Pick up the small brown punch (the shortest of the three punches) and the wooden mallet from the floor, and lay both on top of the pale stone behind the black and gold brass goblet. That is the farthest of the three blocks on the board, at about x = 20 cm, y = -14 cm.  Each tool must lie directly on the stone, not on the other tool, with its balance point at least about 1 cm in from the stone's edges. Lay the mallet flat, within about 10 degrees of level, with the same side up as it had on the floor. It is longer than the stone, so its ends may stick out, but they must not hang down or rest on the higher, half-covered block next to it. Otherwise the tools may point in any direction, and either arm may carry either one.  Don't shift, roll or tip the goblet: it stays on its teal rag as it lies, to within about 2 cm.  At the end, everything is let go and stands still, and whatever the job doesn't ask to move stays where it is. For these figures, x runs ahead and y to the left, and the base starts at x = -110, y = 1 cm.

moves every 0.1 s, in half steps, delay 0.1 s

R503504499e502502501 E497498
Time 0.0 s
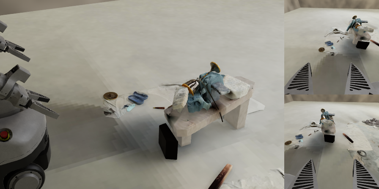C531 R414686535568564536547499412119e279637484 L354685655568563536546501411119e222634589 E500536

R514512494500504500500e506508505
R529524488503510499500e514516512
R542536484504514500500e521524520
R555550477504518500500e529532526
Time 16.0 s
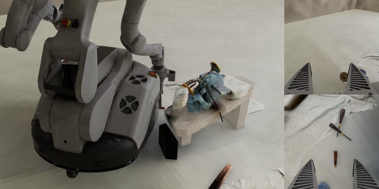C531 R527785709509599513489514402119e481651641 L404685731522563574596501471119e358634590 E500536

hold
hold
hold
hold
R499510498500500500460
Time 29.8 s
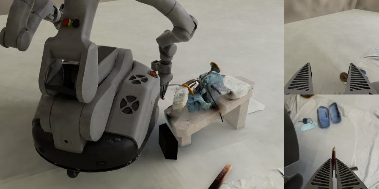C531 R527773702493599515577496563009e542644621 L405686731522563574596501471119e358634591 E500536

R513462494507532510500
R514460498509534510500
R510462493507534510500
R508464491507532510500
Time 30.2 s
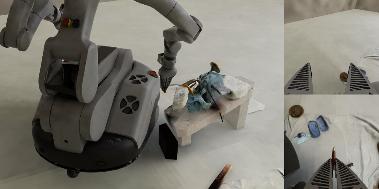C531 R530762705490596526591498542009e544644612 L405686731522563574596501471119e358634591 E500536

R506464494509532510500
R505464494507532510500
R502464493508532512500
R501462497508534512500
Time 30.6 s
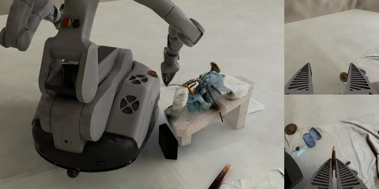C531 R534752708492593536598502518009e543644604 L404686731522563574596501471119e358634591 E500536

R514456491508528512500
R527446485508522512500
R552438478505512511500
R562436470503504510500
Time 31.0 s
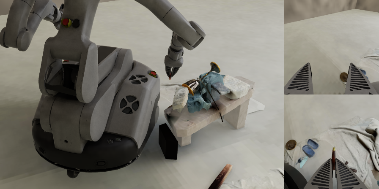C531 R540740709492589544600510499009e543642596 L404686731522563574596501471119e358634591 E500536

R573432471502500508500
R572432469502500508500
R576434468502502508500
R571436465502500508500
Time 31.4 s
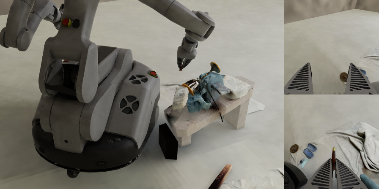C531 R555724706487587548599516498009e552631589 L404686731522563574596501471119e358634591 E500536

R571438465500500508500
R571438465500500508500
R571436467500502508500e512472492
R573438467500502508500e510480497
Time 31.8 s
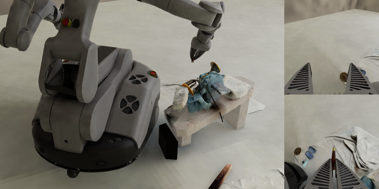C531 R571708701483584551598522498009e557620586 L404686731522563574596501471119e358634591 E500536

R559434454499500509500
R551432442495496506500
R533440423489492504500
R521442412484490503500
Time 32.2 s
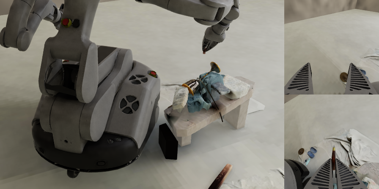C531 R584692693478583551597526499009e560613584 L404686731522563574596501471119e358634591 E500536

R513444408484490503500
R513444408484490503500
R513442408484490503500
R514442410484492503500
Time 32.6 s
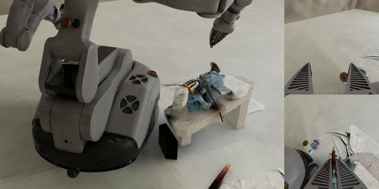C531 R589677677474587542596526505009e561605581 L404686731522563574596501471119e358634591 E500536

R506472444489496504500
R495502478495498504500
R496504495
R497502499
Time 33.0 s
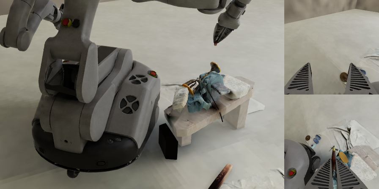C531 R590671668472589537596528506009e561601579 L404686731522563574596501471119e358634591 E500536

R497502499
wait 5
R509510495499500496500e499504498
R530534482495500491500e497514497
R556562466493498483500e492528496
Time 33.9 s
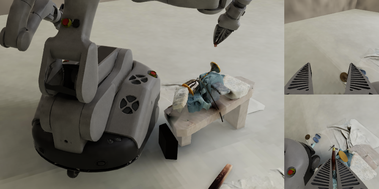C531 R591674666473590535596527506009e561602579 L404686731522563574596501471119e358634591 E500536

R577582457490494476500e488540495
R583598451489490472500e485550498
R578604455489484472500e482556503
R565606461487480473500e482560510
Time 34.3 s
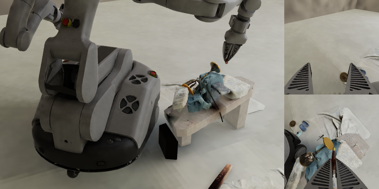C531 R606694654487596523599511510009e558610579 L404686731522563574596501471119e358634591 E500536

R553602475486476475500e480560517
R537590491488472481500e482556522
R525572507491474484500e484546522
R515552514494480487500e487536519
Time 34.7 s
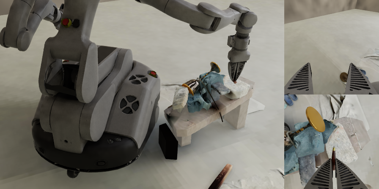C531 R615716646500600509596497529009e555621581 L404686731522563574596501471119e358634591 E500536

R509530514500488492500e491522511
R504510511501494497500e495510504
R502502506
R503498503
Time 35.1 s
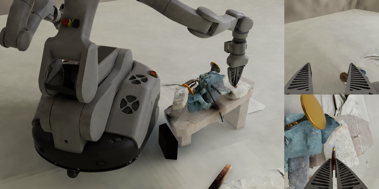C531 R616722648504600507593493537009e553626583 L404686731522563574596501471119e358634591 E500536

R503498503
hold
hold
hold
hold
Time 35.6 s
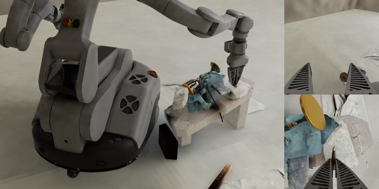C531 R616722648504600507593493537009e553626584 L404686731522563574596501471119e358634591 E500536

R501506502
R503512501
R503512503
R501512504502502499500e511480495
R501508504e514472491
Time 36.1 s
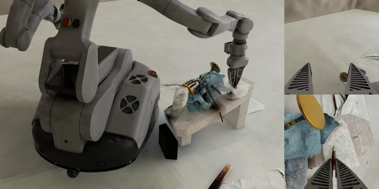C531 R616724649504600508593493537009e553626584 L404686731522563574596501471119e358634591 E500536

R505504490
R500504494499500498514
R497504497500500500514
R497502499500502500509
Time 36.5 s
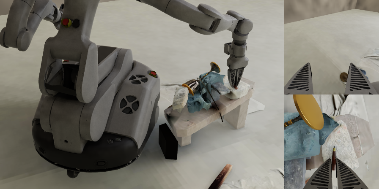C531 R617725649505600508593492537017e555623583 L404686731522563574596501471119e358634591 E500536

hold
hold
hold
hold
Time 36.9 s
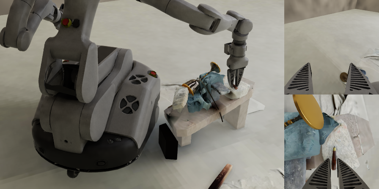C531 R617725648505600508593492536022e555623583 L404686731522563574596501471119e358634591 E500536

R503476497
R506454492502502499500
R514438464510506497510
R518432438518512497510e470474411
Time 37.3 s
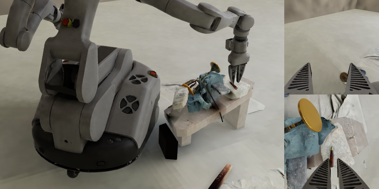C531 R619717649507599512593490534024e554621580 L404686731522563574596501471119e358634591 E500536

R515446407522514495518e447480391
R514454395524516495514
R514454395527518494519
R518448402529520493513
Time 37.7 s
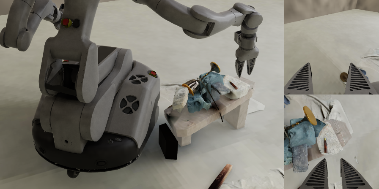C531 R625702636514595529595479522046e545619563 L404686731522563574596501471119e358634591 E500536

R508472439518512497507e453494450
R499498475504504501500e487486477
R500502492
R504496499
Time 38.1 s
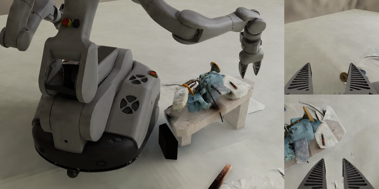C531 R626697625518591538596476512055e536619553 L405686731522563574596501471119e358634591 E500536

R502496499
hold
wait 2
R513518475500508500500e491510499
R540570408499532498500e468534497
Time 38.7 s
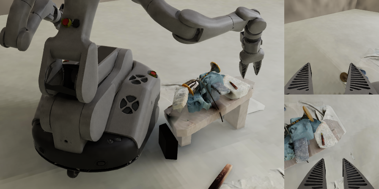C531 R627697625519591538596476511055e535620553 L405686731522563574596501471119e358634591 E500536

R550648317495560497500e437566501
R508724244488578502500e412590513
R484654333491550505500e441560514
R424680335488550510500e435564528
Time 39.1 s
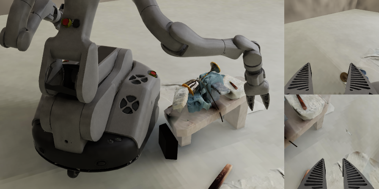C531 R633726590531592523594474476055e524631555 L404686731522563574596501471119e358634591 E500536

R353750297477558513500e412582548
R364688360484542515500e434560537
R345658410486530517500e444548542
R319666410478526517500e438550551
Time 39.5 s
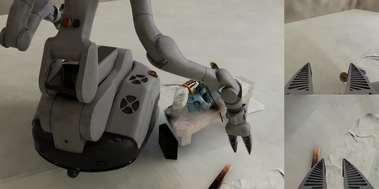C531 R611764558528596502584477451055e511642561 L405686731522563574596501471119e358634591 E500536

R327638441485520519500e447540546
R424558486494508508500e478518524
R482516502
R499504503
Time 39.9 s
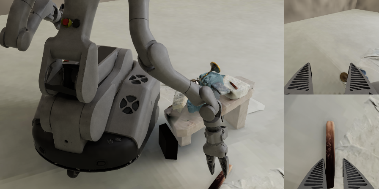C531 R587784548519598491580479444055e504648567 L405686731522563574596501471119e358634591 E500536

hold
hold
hold
hold
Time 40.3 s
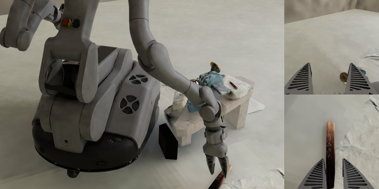C531 R587784548519598491580479444055e504649568 L405686731522563574596501471119e358634591 E500536

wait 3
R499508498e504502505
R501526497e516508518
R503544501e530514535
R504550505e537516545
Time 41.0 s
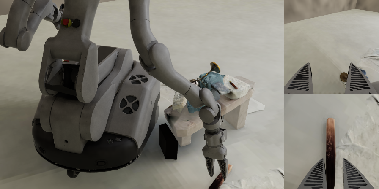C531 R586788547519598490580479445055e506650570 L405686731522563574596501471119e358634591 E500536

R502544508e536514543
R505528509e526508530
R505510509e513504515
R505502509
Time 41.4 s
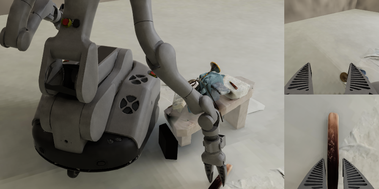C531 R586795546519598490581479445055e512652577 L405686731522563574596501471119e358634591 E500536

R502500506
R501500504
hold
hold
hold
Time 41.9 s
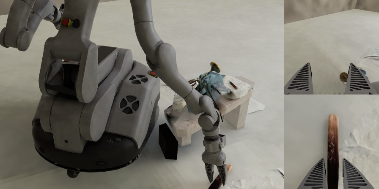C531 R586795547519598491581479445055e512652577 L405686731522563574596501471119e358634591 E500536

hold
hold
R500500500500500500463
R500500500500500500463
R500500500500500500481
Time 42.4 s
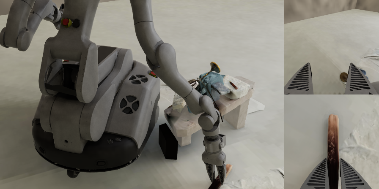C531 R586795547519598491581479445034e512652577 L405686731522563574596501471119e358634591 E500536

R500500500500500500488
R500500500500500500488
R500500500500500500488
R504476499
R508452498
R516426497504502499490
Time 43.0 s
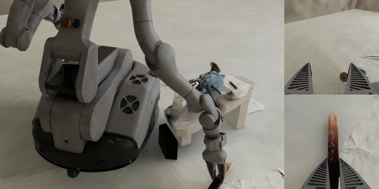C531 R587792549520598492581479445031e510651575 L405686731522563574596501471119e358634591 E500536

R526412509506502500490
R539412525511502501490
R550418539515504500490
R559420547515502500490
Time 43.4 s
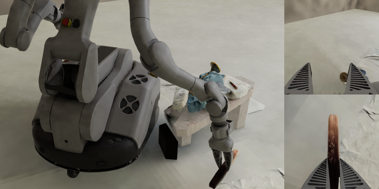C531 R594776553520598498580483442031e507647565 L405686731522563574596501471119e358634591 E500536

R558422551515502500490
R560420552516502499490
R558422553516502499490
R557422556513500500490
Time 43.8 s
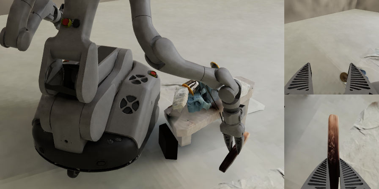C531 R606760564520598509579489439031e512643562 L405686731522563574596501471119e358634591 E500536

R553424561509498501490
R547424569506494505490
R542424575502490506490
R541424577500488506490
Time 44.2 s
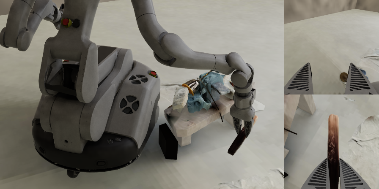C531 R615745576517597515580495441031e521639562 L405686731522563574596501471119e358634591 E500536

R540426580500488506490
R536426581498488507490
R534424582498488507490
R526420582498490507490
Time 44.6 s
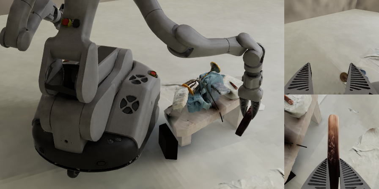C531 R623730591511598515585498448031e534633564 L405686731522563574596501471119e358634591 E500536

R519418580497490505490
R512418580497490505490e561438514
R510418579495490506490e564430518
R509452535492492502490
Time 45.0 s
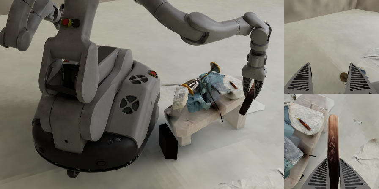C531 R626713608506599515588502453031e546625568 L405686731522563574596501471119e358634591 E500536

R501486510
R493502498
R494504500
R494504500
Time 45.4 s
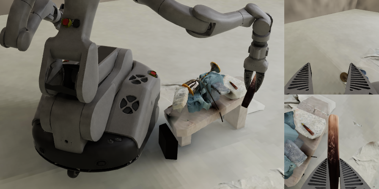C531 R628709611506599513590501456031e550620570 L404686731522563574596501471119e359634591 E500536

R494504500
R496502501
hold
hold
hold
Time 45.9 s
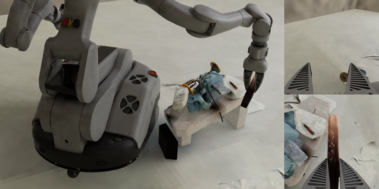C531 R627709612505599513590501456031e550620571 L404686731522563574596501471119e359634591 E500536

R505504517498490494490e501500502
R518512566493462483490e510496512
R526520632487428473490e521490527
R517520689490408468490e528484537
R493516714498406467490e530478537
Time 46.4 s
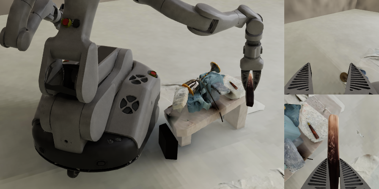C531 R629715627514599509599487488031e552619573 L405686731522563574596501471119e358634591 E500536

R468512692504418474490e524478528
R465508628503446484490e516484518
R483498560502476493490e508492512
R498492521501494497490
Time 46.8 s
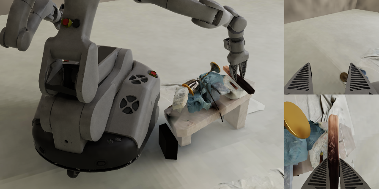C531 R624718657522596517590473534031e556615578 L404686731522563574596501471119e358634591 E500536

R503494510
R502496508
R502498506
R501498504
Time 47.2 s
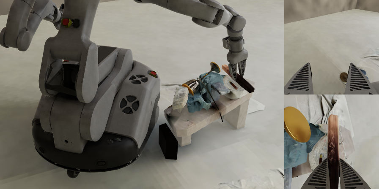C531 R624718658522596518589473535031e557615579 L404686731522563574596501471119e359634591 E500536

R501498504
R503498503
R503498503
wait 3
R500504500
R501510502
R501512502503500501490
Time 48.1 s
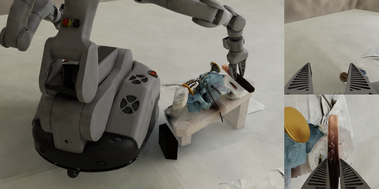C531 R624718659522596518589472535031e557615579 L404686731522563574596501471119e359634591 E500536

R501510504e492518500
R500508500e492520500
R501504502
R501502502500500500515
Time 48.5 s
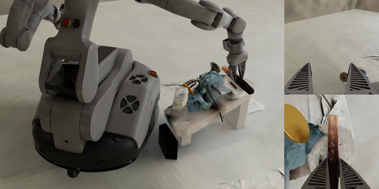C531 R624720659522596519590473535031e556618579 L404686731522563574596501471119e359634591 E500536

R500500500500500500515
R502498499500500500511
hold
hold
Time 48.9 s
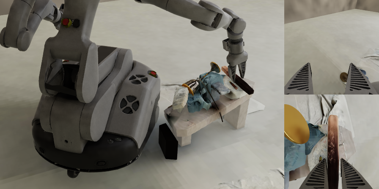C531 R624721659522596519590473535043e556618579 L404686731522563574596501471119e359634591 E500536

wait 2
R504480499
R506462498
R507444487
R510430478
R513428467496500499510
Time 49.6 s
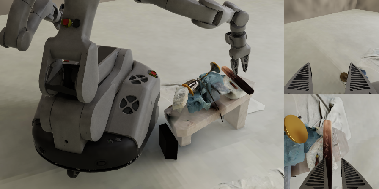C531 R626709660522595521589472535043e556615578 L404686731522563574596501471119e359634591 E500536

R515430460496500501510e498484480
R515428460498500501512
R517426466498500501508
R506462477
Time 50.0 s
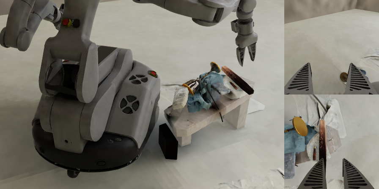C531 R631692654523595520589471535057e556612575 L404686731522563574596501471119e359634591 E500536

R500494487
R499504496
hold
hold
